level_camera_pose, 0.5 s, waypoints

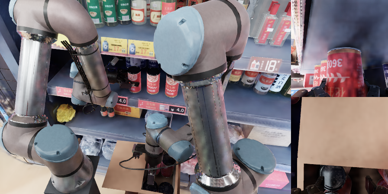R 29 841 391, -4 97 -24, 16 25 96, 77. L -46 611 799, 92 34 20, -22 1 98, 66. Camera 373, 0 67 74, 100 0 0
R507710348496597476516525596077 L488653450592534520478501598066

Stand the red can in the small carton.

R508705349496597476517524596077 L488647450592534520479500598026
